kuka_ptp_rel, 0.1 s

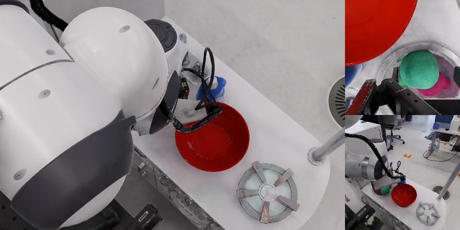R joints -6 80 9 -89 -36 167 -33, 546 85 47, -1 3 -100, -89 45 2, 76. Camera 322 -206 1036, 23 24 -94, 72 -69 0

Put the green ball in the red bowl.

PTP_REL {A1 -0.05, A2 0.50, A3 0.07, A4 0.49, A5 -0.09, A6 0.05, A7 0.04}
GRIP(76.0)
